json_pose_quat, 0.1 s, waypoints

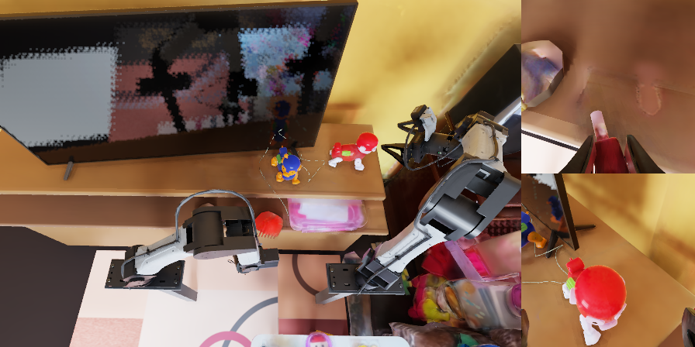R 360 -390 341, 54 69 -47, 78 -62 -2, 98. L 179 80 39, 78 27 -56, 30 -95 -4, 21. Camera -128 -8 1015, 47 0 -88, 2 -100 1
{"right": {"position": [0.360, -0.390, 0.341], "rotation": [0.229, -0.775, -0.368, -0.459], "gripper": 0.098}, "left": {"position": [0.179, 0.080, 0.039], "rotation": [0.090, -0.874, -0.126, -0.461], "gripper": 0.021}}

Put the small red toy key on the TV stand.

{"right": {"rotation": [0.228, -0.774, -0.370, -0.461]}, "left": {"position": [0.178, 0.075, 0.059], "rotation": [0.075, -0.866, -0.126, -0.478], "gripper": 0.019}}
